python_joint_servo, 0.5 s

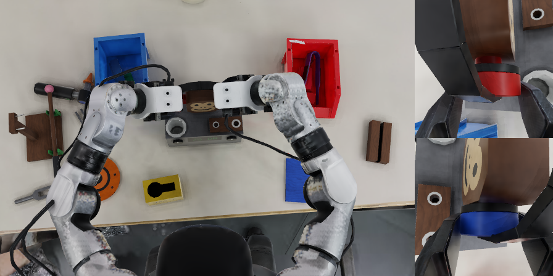R joints -85 -41 49 32 12 14 69, 389 -46 126, 23 56 -79, 94 8 33, 46. L joints -78 47 -43 25 -11 20 -66, 385 62 125, 27 -59 -76, -95 -3 -32, 46. Camera 89 -1 922, 26 0 -97, -2 -100 0
right.servo_j([-1.482, -0.721, 0.849, 0.559, 0.217, 0.251, 1.196])
right.gripper.move(0.046)
left.servo_j([-1.365, 0.817, -0.748, 0.432, -0.192, 0.342, -1.159])
left.gripper.move(0.046)

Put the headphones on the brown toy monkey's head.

right.servo_j([-1.454, -0.726, 0.822, 0.563, 0.241, 0.245, 1.174])
right.gripper.move(0.061)
left.servo_j([-1.348, 0.806, -0.720, 0.436, -0.225, 0.338, -1.125])
left.gripper.move(0.056)
